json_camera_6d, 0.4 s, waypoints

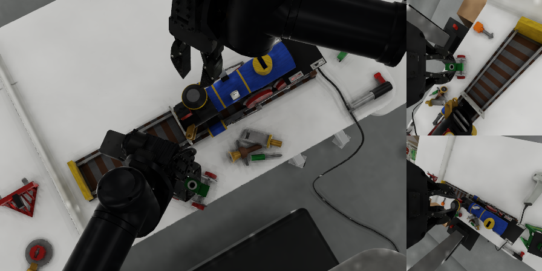R -15 -109 912, -5 46 89, 84 50 -20, 34. L -25 104 1064, 23 30 93, 38 -90 20, 26. Camera 1101, 0 -21 -98
{"right": {"position": [-0.015, -0.109, 0.912], "rotation": [0.533, -0.739, 0.411, 0.844, 0.496, -0.203], "gripper": 0.034}, "left": {"position": [-0.025, 0.104, 1.064], "rotation": [-0.894, -0.309, 0.325, 0.383, -0.903, 0.196], "gripper": 0.026}}

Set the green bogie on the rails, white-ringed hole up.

{"right": {"position": [-0.015, -0.092, 0.914], "rotation": [0.665, -0.705, 0.246, 0.747, 0.631, -0.208], "gripper": 0.064}, "left": {"position": [-0.054, 0.099, 1.039], "rotation": [-0.950, -0.145, 0.277, 0.207, -0.955, 0.211], "gripper": 0.000}}
